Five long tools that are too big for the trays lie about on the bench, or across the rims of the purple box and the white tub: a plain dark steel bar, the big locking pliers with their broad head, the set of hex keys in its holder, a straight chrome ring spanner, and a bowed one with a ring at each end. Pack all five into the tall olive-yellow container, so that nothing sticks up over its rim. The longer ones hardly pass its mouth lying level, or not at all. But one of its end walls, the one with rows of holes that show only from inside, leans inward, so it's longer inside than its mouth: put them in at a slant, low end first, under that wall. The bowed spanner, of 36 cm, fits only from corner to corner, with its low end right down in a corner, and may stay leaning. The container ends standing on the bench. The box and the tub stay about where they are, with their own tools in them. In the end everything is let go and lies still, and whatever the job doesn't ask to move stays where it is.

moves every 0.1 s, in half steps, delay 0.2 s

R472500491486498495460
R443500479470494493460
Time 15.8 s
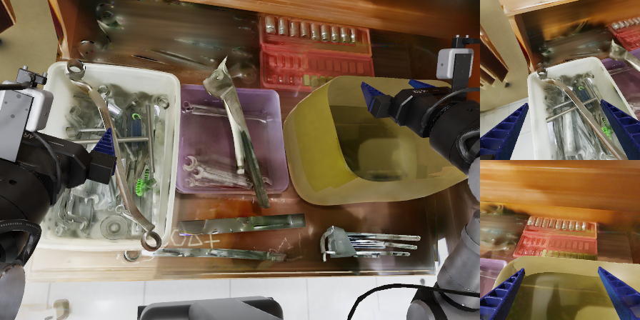C570 R601632328484560579598501519104e616625225 L471632297519558579597501477103e456604179

R448490489480494495471e518482571
R450492490480494495490e524474573
R443500479468492490500
R451492488480494493500
R467502488481494487500
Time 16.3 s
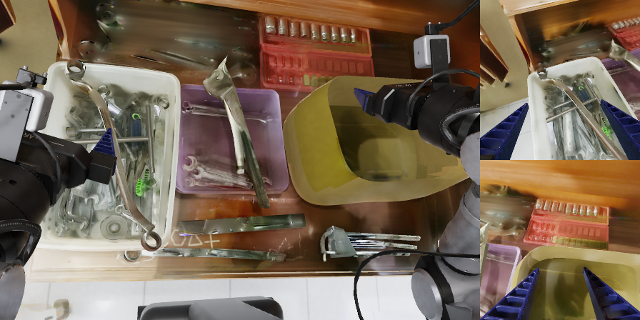C570 R590632324485575564598502521063e619620240 L471632297519558579597501477103e456604179

R439508479472494491500
R454500490479494489500e524410589
R450508492482494491500
R440518491480496493500
R431520487478496495500
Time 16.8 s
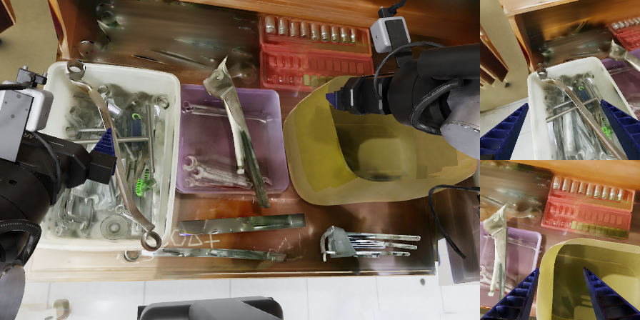C570 R577633320488588547597500526063e632601264 L471632297519558579597501477103e456604179

R456512494488498495500
R458518496492498496500
R444528495490498498500e465472526
R432534493488498497500e458466530
R462522500492498496500
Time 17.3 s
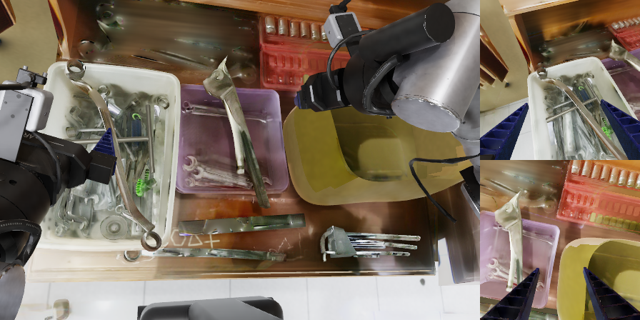C570 R563638317490593535596500528063e622595272 L471632297519558579597501477103e456604179

R458524498494498498500
R448532499494498498500
R440538495494498498500e453478516
R460526500e473470517
R470520503498500498500
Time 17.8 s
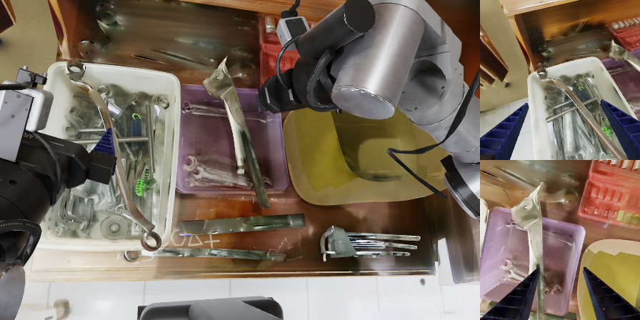C570 R549645317491596528596500529063e611591277 L471632297519558579597501477103e456604179

R468520498496500498500
R468520496
R476516501498498500500e480480509
R480512501e485474511
R488508503498500498500
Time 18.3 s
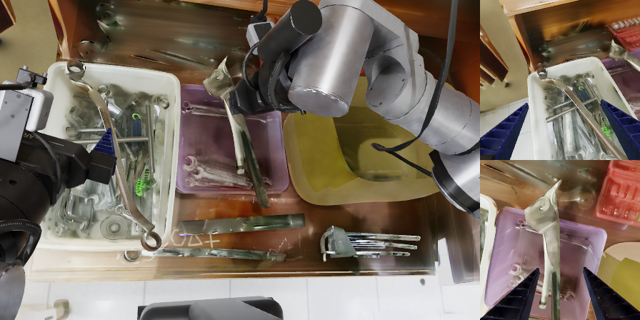C570 R541651316492596525595500530063e604588278 L471632297519558579597501477103e456604179

R488508499
R488506499
R490506500
R490506500e492484506
R488506499e490480507
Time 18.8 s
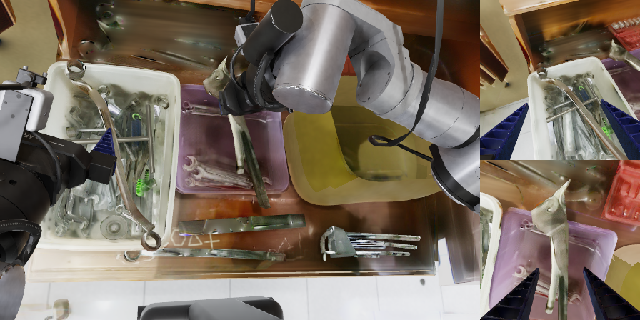C570 R538653316493597524595500530063e601585280 L471632297519558579597501477103e456604179

R496504504
hold
hold
R496500498
R496500498
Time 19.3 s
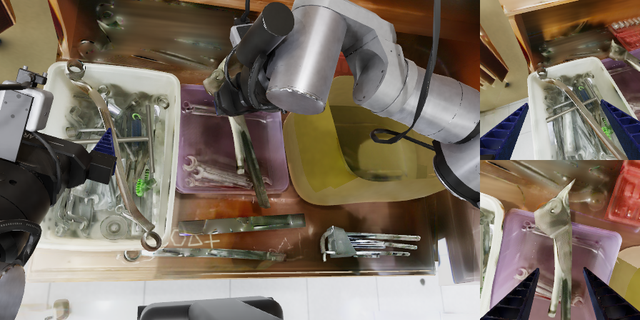C570 R536654317493597524595500530063e599583280 L471632297519558579597501477103e456604179

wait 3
R500530498498498500500
R502560496
R506560496
R504540498
R502528500
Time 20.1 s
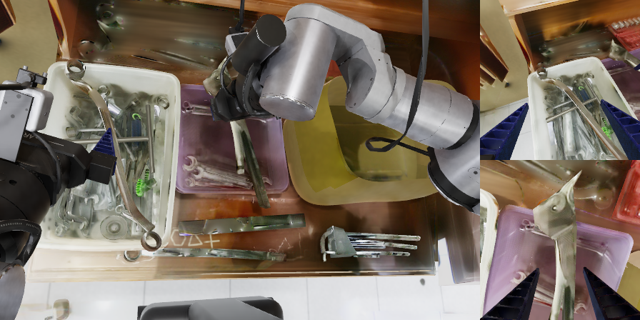C570 R536661316492597523595500531063e599585279 L471632297519558579597501477103e456604179

R504518498500498498460
R502508500500498498460
R500502500500500500460
R502500502500500500468
R502500502500500500468
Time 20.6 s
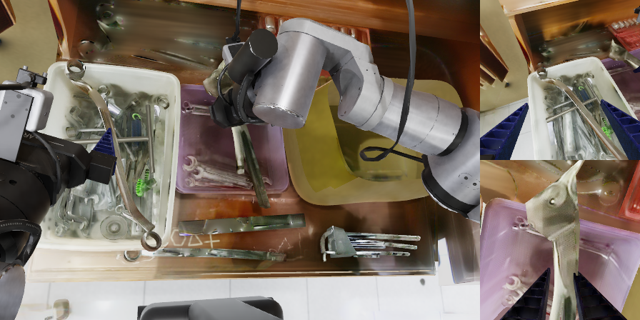C570 R536666316493597523595500532032e598587278 L471632297519558579597501477103e456604179

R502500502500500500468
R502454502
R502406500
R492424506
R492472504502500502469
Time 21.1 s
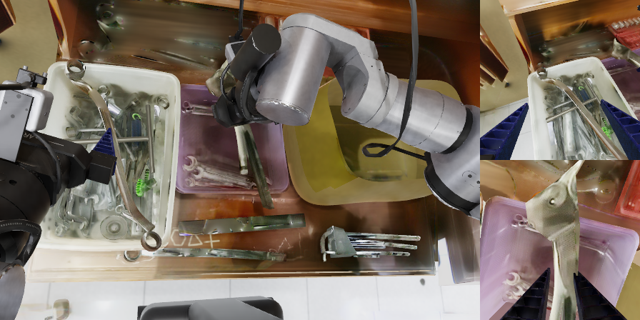C570 R537660315494597522595499531032e599586279 L471632297519558579597501477103e456604179

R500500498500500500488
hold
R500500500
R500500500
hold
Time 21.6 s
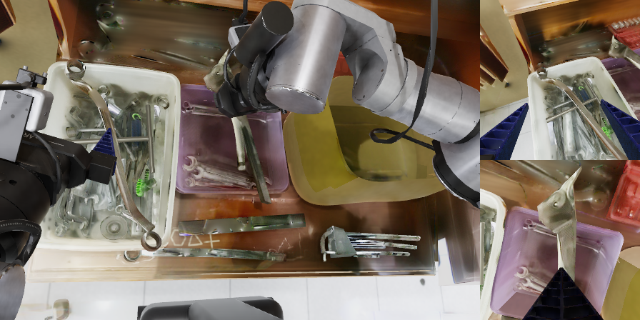C570 R536654316492597523595500532000e599582280 L471632297519558579597501477103e456604179

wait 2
R500500500500500500540
R500500500500500500540
R500500500500500500540
R500500500500500500533
R500500500500500500520
R500500500500500500509
hold
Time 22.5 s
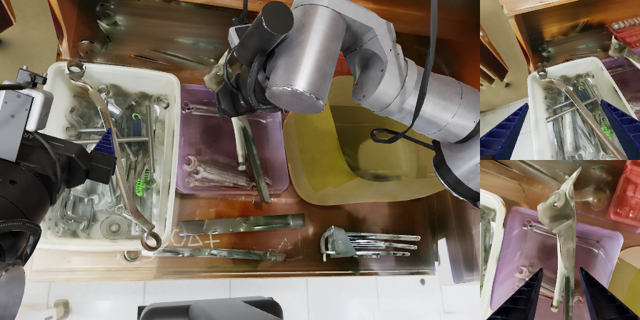C570 R536654316492597523595500532056e599582280 L471632297519558579597501477103e456604179

hold
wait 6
R502516502504500492500
R506534504509500484500
R508542504511500481500
R512540507513500481500
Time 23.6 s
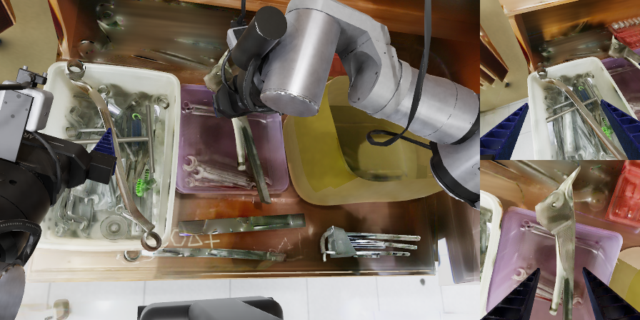C570 R536656316496597525595496531061e598583280 L471632297519558579597501477103e456604179

R508534508507500488500
R504528508
R504514508500502500460
R500506500500500500460e498492504
R498502500502500500460e498490504
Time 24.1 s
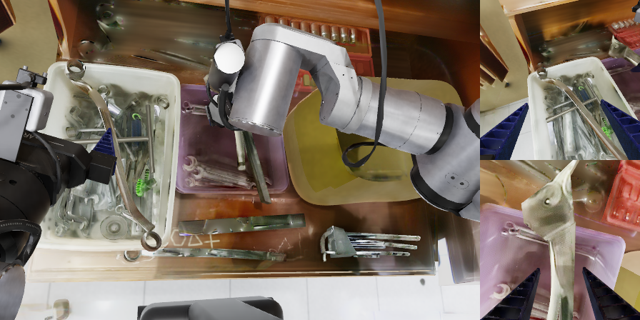C570 R538664318506595531594485531055e591585278 L471632297519558579597501477103e456604179

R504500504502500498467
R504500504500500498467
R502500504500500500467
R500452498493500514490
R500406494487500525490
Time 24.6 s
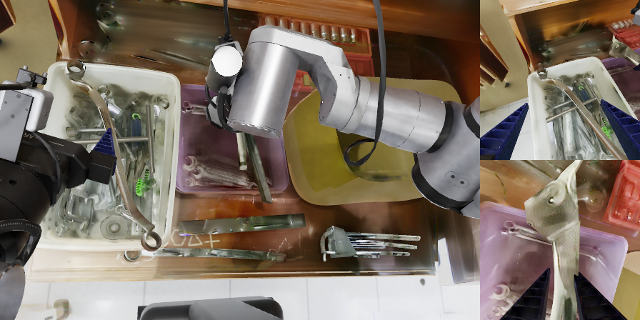C570 R537665318506595531594484531033e592583279 L471632297519558579597501477103e456604179

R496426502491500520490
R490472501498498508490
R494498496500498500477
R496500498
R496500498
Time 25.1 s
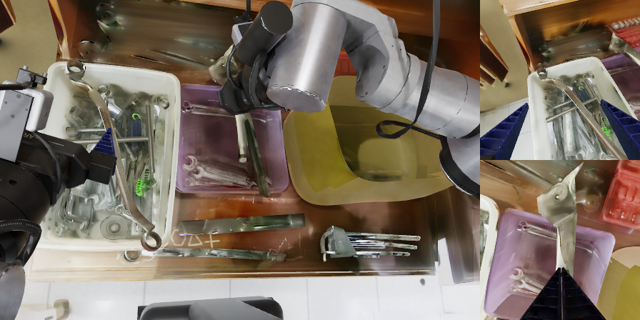C570 R538653318495597525595497531002e600580281 L471632297519558579597501477103e456604179

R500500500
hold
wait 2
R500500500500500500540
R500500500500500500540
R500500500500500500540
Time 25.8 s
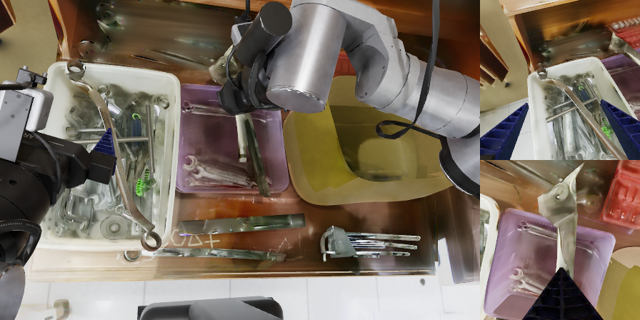C570 R538653318495597525595497531004e599580281 L471632297519558579597501477103e456604179

R500500500500500500533
R500500500500500500520
R500500500500500500509
hold
hold
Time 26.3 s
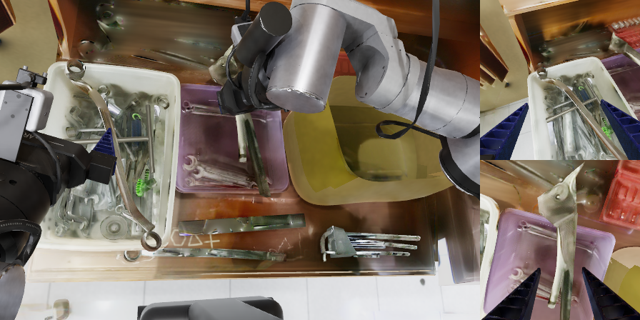C570 R538653318495597525595497531060e600580281 L471632297519558579597501477103e456604179

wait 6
R503522510510504500500
R509540518518506499500
R510538508512504499500
R504530506
R500528508
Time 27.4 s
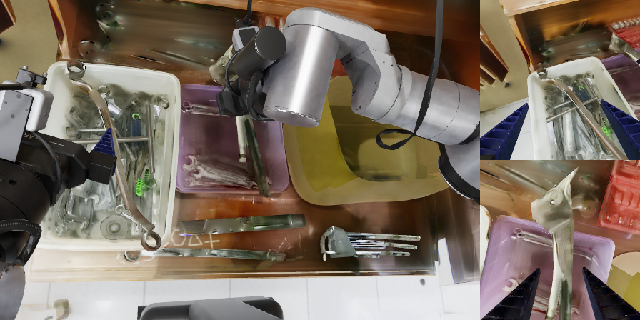C570 R539658320496595532596494528061e600582281 L471632297519558579597501477103e456604179

R502528508
R500516504
R502514504
R500516504
R502516504
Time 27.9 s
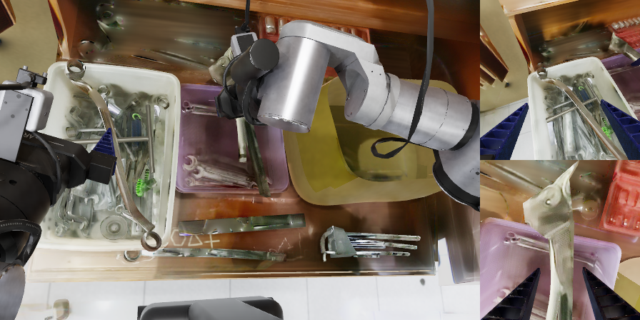C570 R539663322496594533596494528061e600584280 L471632297519558579597501477103e456604179

R500514502
R500514504
R500514502
R500512504
R500510502
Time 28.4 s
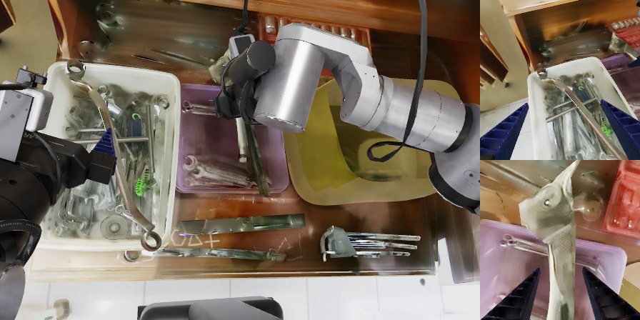C570 R539666323496594533596494528061e599585279 L471632297519558579597501477103e456604179

R500506500502500500460e498492504
R500504498502500500460e500492504
R502498502500500498460
R502500502500500498468
R502500500500500500468
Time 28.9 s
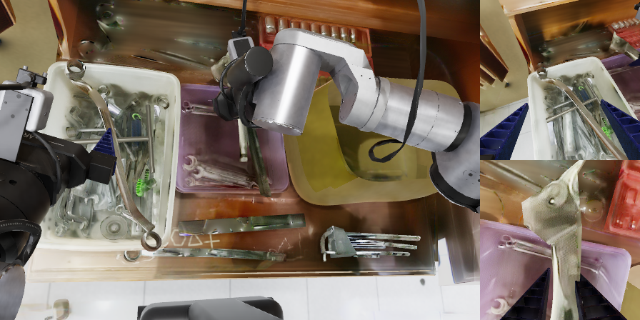C570 R539667323496594534596494528033e598585279 L471632297519558579597501477103e456604179

R500500500500500500468
hold
hold
hold
hold
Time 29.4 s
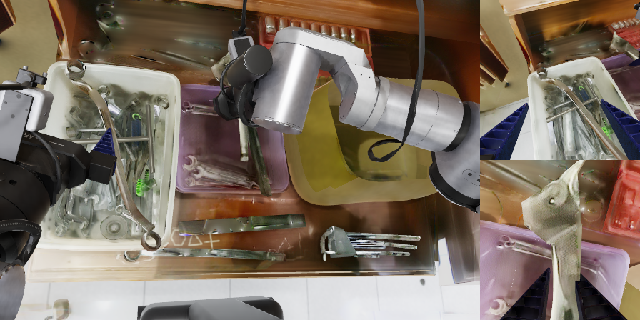C570 R539667323496594534596494528033e598585279 L471632297519558579597501477103e456604179

R500496500
R500492500
R500486500
R498480500
R498474498
R498472496
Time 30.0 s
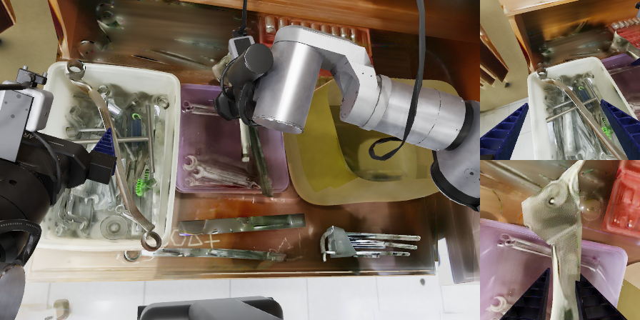C570 R539666323497594533596493528033e599584280 L471632297519558579597501477103e456604179

R498470496
R498468494
R498478498
R498490502
R498496502
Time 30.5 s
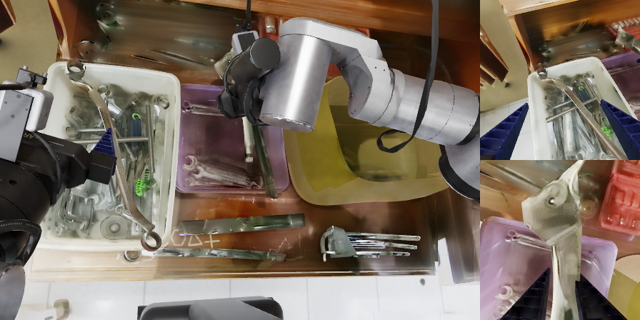C570 R539660321497594533596493528033e600582281 L471632297519558579597501477103e456604179

R498496502
R498496502
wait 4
R510488497504516500490
R520476493506532498490
R522470493508536498490
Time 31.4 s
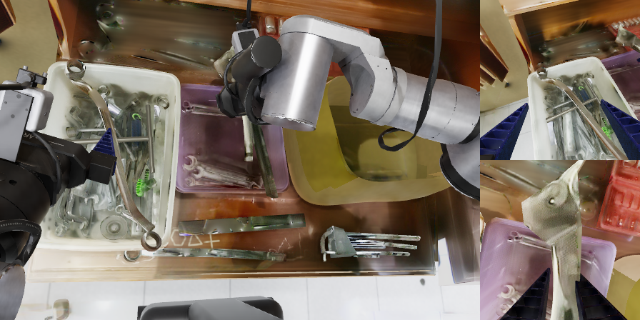C570 R539659321497594534597493525033e600581281 L471632297519558579597501477103e456604179

R520468493508536498490
R518470491508536498490
R518470493508536498490
R518470491508534498490
R520468493508536498490e492468510
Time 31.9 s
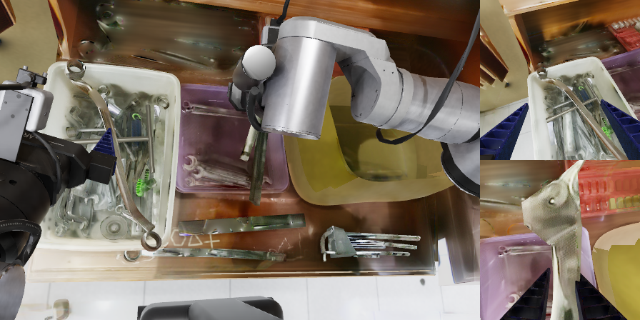C570 R546651319512591539599491491033e600579282 L471632297519558579597501477103e456604179

R522470493508536498490e491460512
R528468497510536497490
R534470494508536496490
R532470492506536498490
R540470494508536498490e508466508
